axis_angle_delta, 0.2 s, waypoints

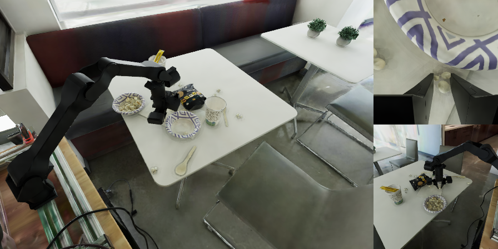R 485 60 14, 4 -6 -100, -79 -61 1, 19. Camera 173 -423 622, 46 48 -75, 75 -66 3

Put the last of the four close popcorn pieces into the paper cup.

position: 0.0 0.1 0.1; rotation: -0.50 0.84 0.21 0.5; gripper: 1.9
